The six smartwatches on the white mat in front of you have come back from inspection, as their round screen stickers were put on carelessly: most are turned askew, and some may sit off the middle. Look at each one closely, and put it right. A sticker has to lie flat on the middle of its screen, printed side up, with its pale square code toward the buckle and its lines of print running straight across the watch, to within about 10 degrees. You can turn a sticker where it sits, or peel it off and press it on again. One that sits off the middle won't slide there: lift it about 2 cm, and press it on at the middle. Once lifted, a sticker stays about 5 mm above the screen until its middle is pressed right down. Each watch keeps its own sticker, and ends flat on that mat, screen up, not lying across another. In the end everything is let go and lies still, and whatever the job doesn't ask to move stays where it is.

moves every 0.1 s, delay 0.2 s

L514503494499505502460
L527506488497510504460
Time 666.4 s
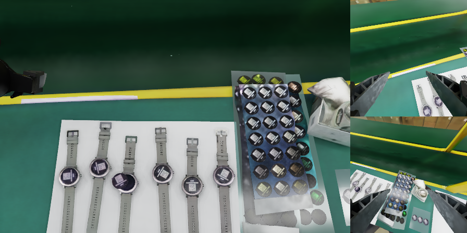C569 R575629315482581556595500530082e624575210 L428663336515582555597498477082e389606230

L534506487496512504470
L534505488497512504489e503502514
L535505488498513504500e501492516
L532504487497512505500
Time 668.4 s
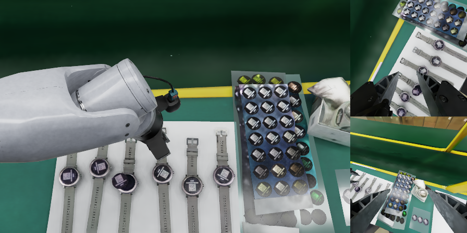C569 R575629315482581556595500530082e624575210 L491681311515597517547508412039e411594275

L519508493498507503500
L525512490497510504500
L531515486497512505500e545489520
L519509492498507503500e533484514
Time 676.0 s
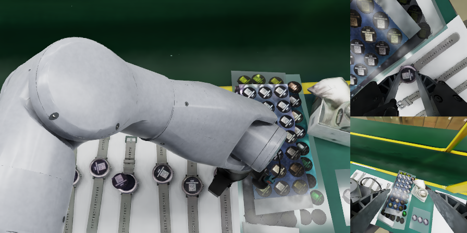C569 R575629315482581556595500530082e624575210 L527707296500600500441500419031e469591291

L501499499500454500490
L501502497499471499507
L502504495498492498500
L501503498e509489500
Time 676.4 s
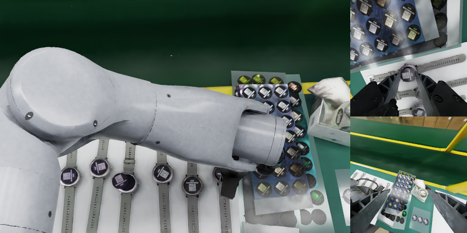C569 R575629315482581556595500530082e624575210 L526706297499600501478501402031e464597291

Le513483501
L499500502501502501514
L499500501500501501507
hold
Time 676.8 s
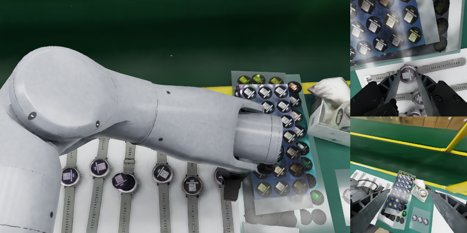C569 R575629315482581556595500530082e624575210 L527707296501600500483500402034e465596291

hold
hold
hold
hold
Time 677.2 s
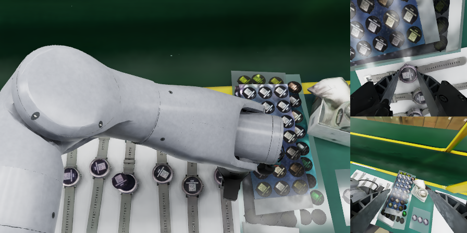C569 R575629315482581556595500530082e624575210 L527707296500600500482500402039e465595291

L500495500
L500489500
L487489496500501500500
L475493493500502500500e487476503
L471495492499502500500e489473502
L482496498
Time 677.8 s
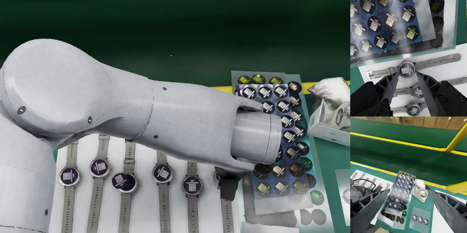C569 R575629315482581556595500530082e624575210 L524704295500600500481500402039e463592292

L486501498
L487504496500501500500
L485504495e501488500
L489502496e505486499
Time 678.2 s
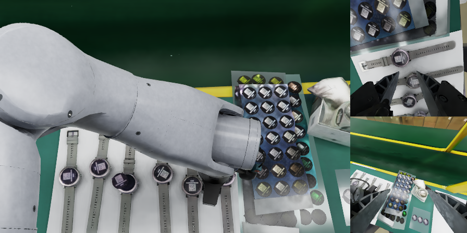C569 R575629315482581556595500530082e624575210 L516704293500600500479499402039e460586292

L490501499500502501500
L493502498
L494502498
L495502498
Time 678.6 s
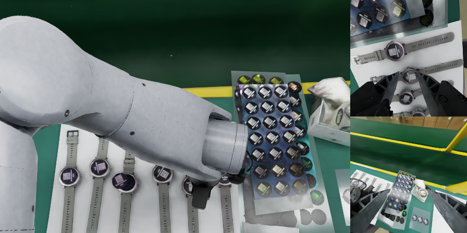C569 R575629315482581556595500530082e624575210 L512705291499600499478499402039e460583292

L495501498e503493499
L495501498e504492499
L495501499
L498501499
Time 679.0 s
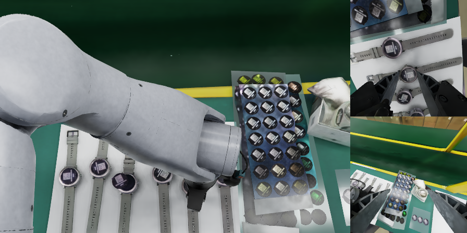C569 R575629315482581556595500530082e624575210 L510705291500600499478499402039e460582292

hold
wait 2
L500501499500501499500
L500502500
L499502500
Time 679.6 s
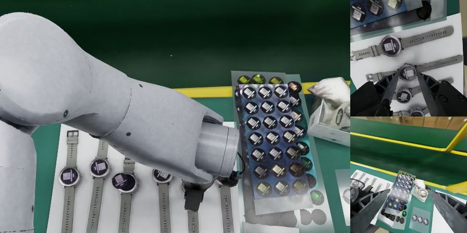C569 R575629315482581556595500530082e624575210 L509706291500600499478499403039e460581292

hold
L500502500
L500502500
L500502500
L501502500e505498499
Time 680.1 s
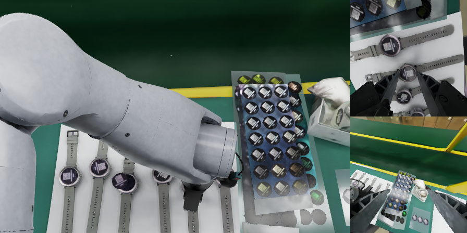C569 R575629315482581556595500530082e624575210 L509706290500600499477499403039e460581292

L501502500e506498499
L500502501
L500500500
hold
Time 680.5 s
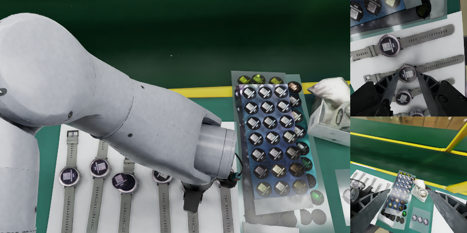C569 R575629315482581556595500530082e624575210 L509707290500600499477499403039e461581292

hold
hold
L500500500500500500482
L500501500500500500482
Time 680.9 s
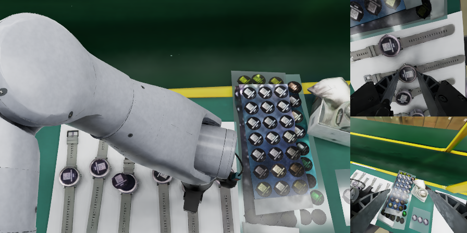C569 R575629315482581556595500530082e624575210 L509707290500600499477499403038e461581292

L500501500500500500490
L500501500500500500490
L500501500500500500490
hold
L500498500500505500490
L500495500501510500490
L500496500501529500490
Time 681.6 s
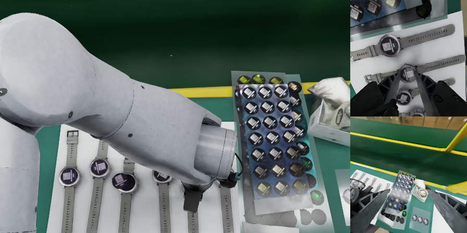C569 R575629315482581556595500530082e624575210 L509707290500600499475499403031e463579291

L500498500500546500490
L498499501501551501490
L498499502501551501490e518489494
L497499501501551501490e511494496
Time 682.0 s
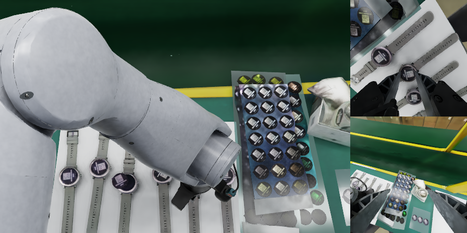C569 R575629315482581556595500530082e624575210 L509706290501600499433500426031e469575290

L499500501501550501490
L499500500501550501490
L499499501500550501490e504497498
L498499501500550501490e495500502
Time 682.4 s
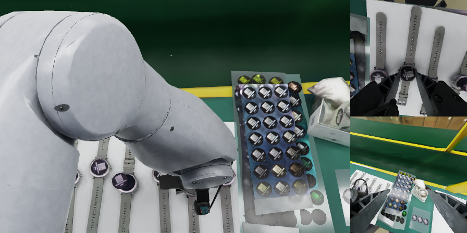C569 R575629315482581556595500530082e624575210 L509706290501600500400501504031e476571287

L501500499500549499490
L500500499500550500490
L499499500500550501490e498499501
L499499501500550501490e491502504
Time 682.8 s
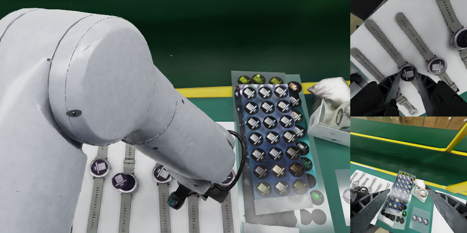C569 R575629315482581556595500530082e624575210 L509706291501600500425500566031e478569287

L502500498499549499490
L501500498500550499490
L499499500501550500490e503498498
L499501501500528501507e490505505
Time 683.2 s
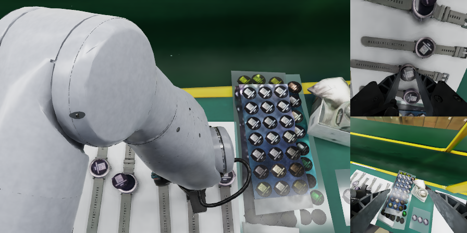C569 R575629315482581556595500530082e624575210 L509706290501600500492500600031e478569286

L501503499499505500500
L502503499
L502502500e486508507
L502501501501500500514e486507506
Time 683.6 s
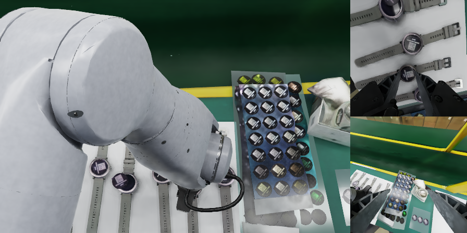C569 R575629315482581556595500530082e624575210 L509707290500600500526500597031e477569287

L502500500500499499508
L502500498
L501501497
L501501498
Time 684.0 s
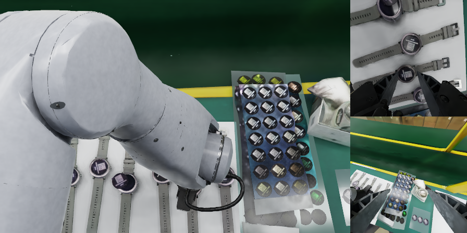C569 R575629315482581556595500530082e624575210 L509707291500600501526499597040e474571288

L501500498
L502500498
L502495498
L501490498
L488489507500499500500
L477492513e475493504
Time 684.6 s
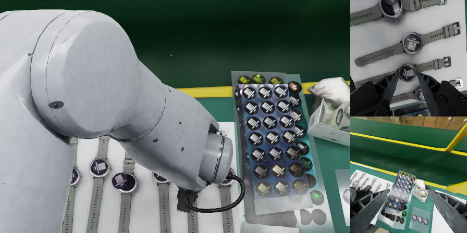C569 R575629315482581556595500530082e624575210 L509706290500600500526500597040e473571288

L475494514500498500500e474495504
L487497506
L490501506
L488503507
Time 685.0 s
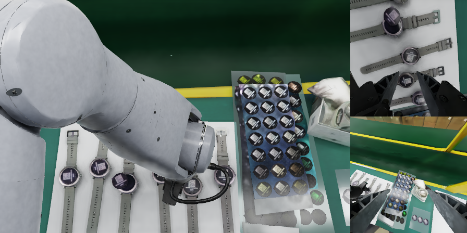C569 R575629315482581556595500530082e624575210 L501703294500600500524500597040e466568289

L487503507500499500500
L490503506
L493502505
L494502504
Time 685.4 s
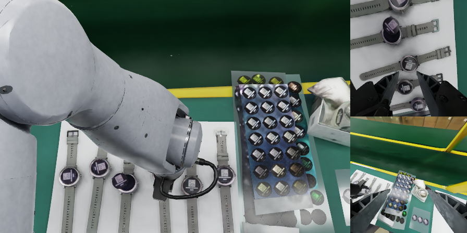C569 R575629315482581556595500530082e624575210 L497704296500600499524501597040e464568289

L495501504500499500500
L495501503
L495501504
L495502504
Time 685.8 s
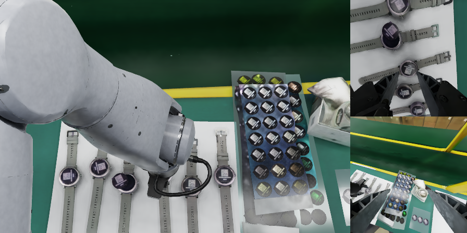C569 R575629315482581556595500530082e624575210 L494705297500600499523501597040e463568289

L497501503
hold
hold
hold
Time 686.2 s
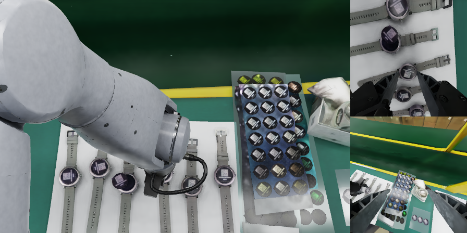C569 R575629315482581556595500530082e624575210 L493705297500600499523501597040e462568289

hold
L500501501
L499503501
L499503501
L500502500
L500502500
hold
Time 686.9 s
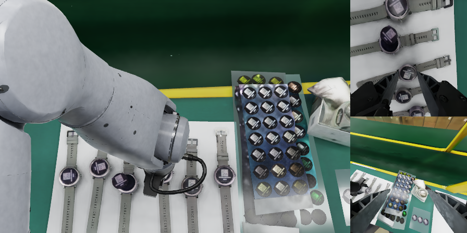C569 R575629315482581556595500530082e624575210 L493706298500600499523501597040e462569289

L500502501
L501502501
hold
L501502500
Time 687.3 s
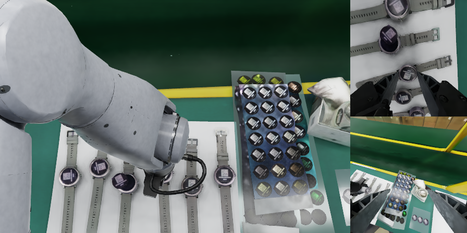C569 R575629315482581556595500530082e624575210 L492707298500600499523501597040e462570290

L500500500
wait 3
L500500500500500500481
L500501500500500500481
L501501502500500500486
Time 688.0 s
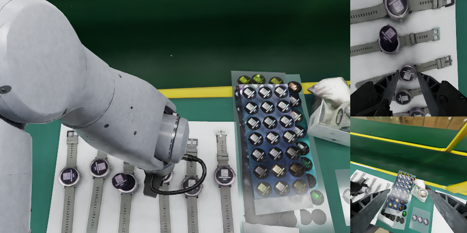C569 R575629315482581556595500530082e624575210 L492707297500600499523501597035e462570290

L500501501500500500490
L500500501500500500490
L500500501501500500490
L500498501501495500490
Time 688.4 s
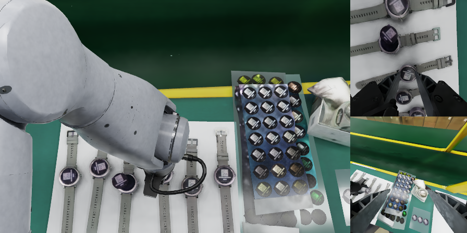C569 R575629315482581556595500530082e624575210 L492707297500600499523501597032e462570290

L500495501502490500490
L500496500501470500490
L501498499500452500490
L502500498500447499490
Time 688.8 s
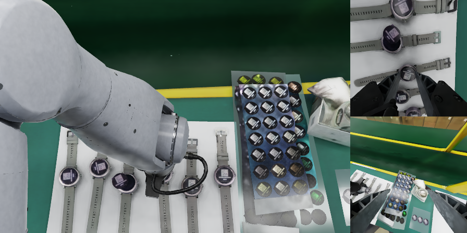C569 R575629315482581556595500530082e624575210 L492706298499600501508499600032e460570290

L502501497500446499490
L502501497499446499490
L502500498499447499490
L502500500500447499490
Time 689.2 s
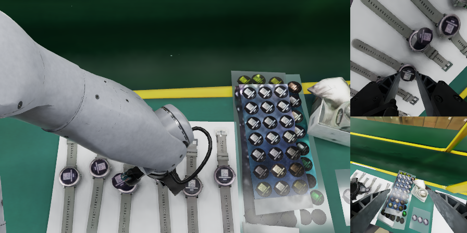C569 R575629315482581556595500530082e624575210 L492706298499600501426499568032e449577291

L502500499500447499490
L502500499500447499490
L502501499500447499490
L502503499499470499507e485518497
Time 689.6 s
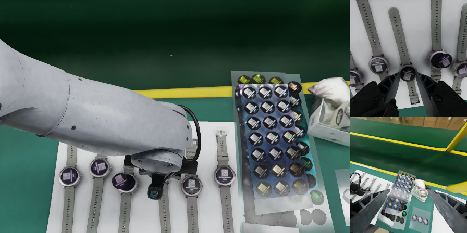C569 R575629315482581556595500530082e624575210 L492706298499600501400499503032e443582290

L502504499499493499500e493511499
L501503499
hold
L501501500500500500514
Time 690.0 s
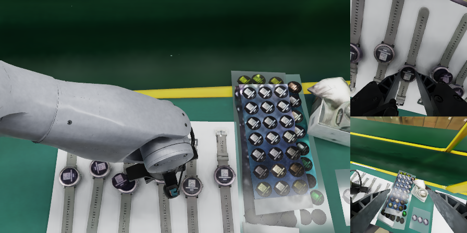C569 R575629315482581556595500530082e624575210 L492707297499600500405499468032e438587289

L501501500500500500508
hold
hold
hold
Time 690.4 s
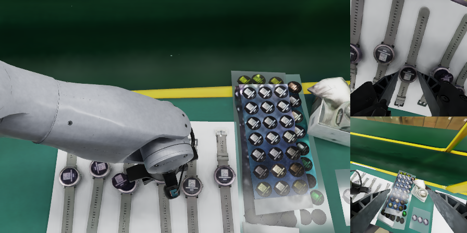C569 R575629315482581556595500530082e624575210 L492707297499600500405499468041e438588289

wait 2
L500494500
L500489500
L485489499
L471492497500501499500
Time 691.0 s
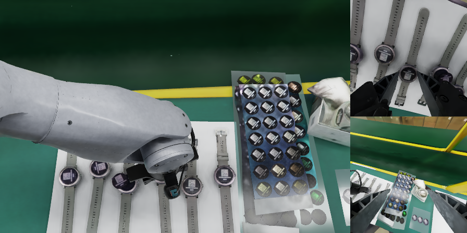C569 R575629315482581556595500530082e624575210 L493706297499600500405500468040e437587289

L475496497
L477498496500500499500
L476500496500501498500
L474501495
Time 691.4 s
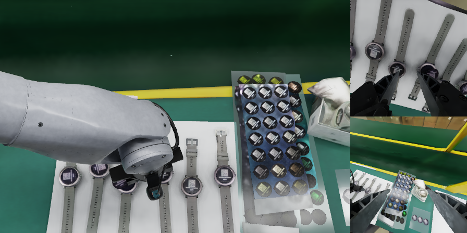C569 R575629315482581556595500530082e624575210 L484703296501600500405501469040e430583287

L485500497
L489501498500501500500
L488502498
L487503497
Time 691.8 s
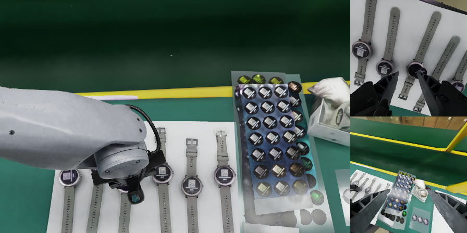C569 R575629315482581556595500530082e624575210 L477704295502600500405502469040e424582284

L490502498
L492501498500500499500
L493501498
L493501498
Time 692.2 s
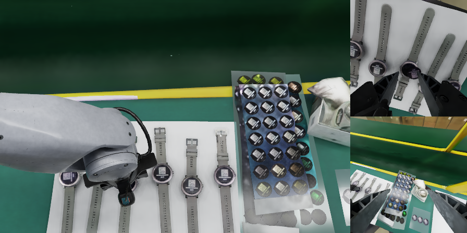C569 R575629315482581556595500530082e624575210 L473705294503600501405503470040e422581282

L494501499
L494501499
L495501499
L497500499
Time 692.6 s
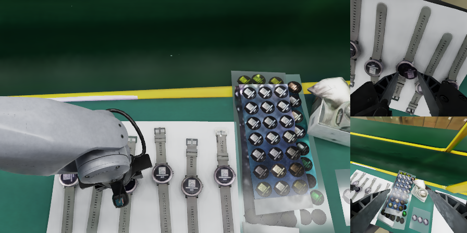C569 R575629315482581556595500530082e624575210 L470705294503600501405503470040e420581281

hold
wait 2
L499501499500501500500
L499503499500502499500
L499503498
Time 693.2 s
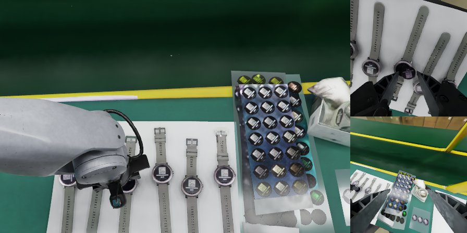C569 R575629315482581556595500530082e624575210 L469705294503600501405503471040e419581281

L499503499
L500502500
L500502500
hold
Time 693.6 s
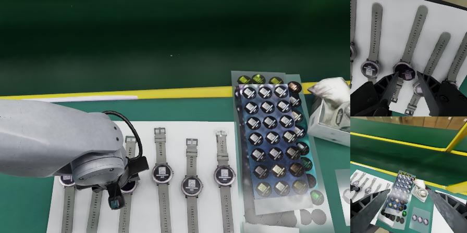C569 R575629315482581556595500530082e624575210 L469706293504600501404504472040e419581281

L500502501
L500502501
L500502500
L500503500
L500503501
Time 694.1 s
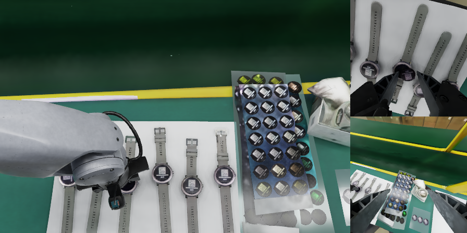C569 R575629315482581556595500530082e624575210 L469707293504600501404504472040e419582281

L500500500
hold
L500499500
hold
L499500500500500500493
L499500500500500500493
L500500500500500500488
